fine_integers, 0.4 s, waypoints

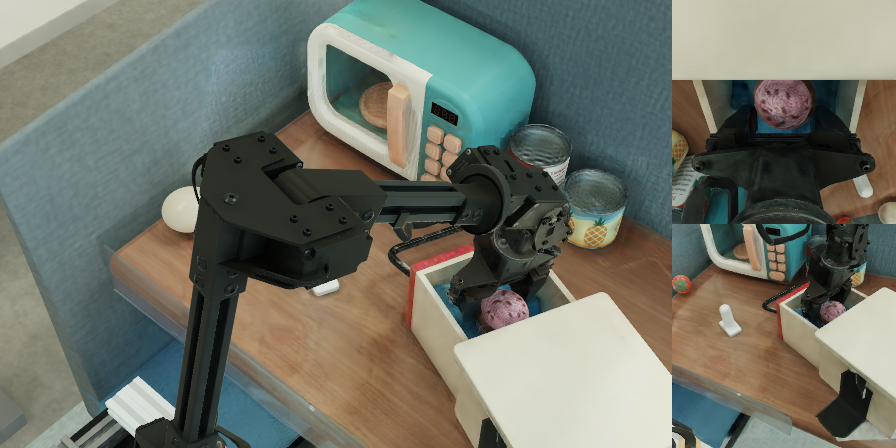R 329 -24 71, 7 17 -98, -92 39 0, 47. Camera -160 -306 763, 48 47 -74, 70 -72 0
32944,-2426,7108,-16534,24833,1576,4713

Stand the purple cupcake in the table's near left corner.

33302,-1535,14386,-16505,24811,1504,3866
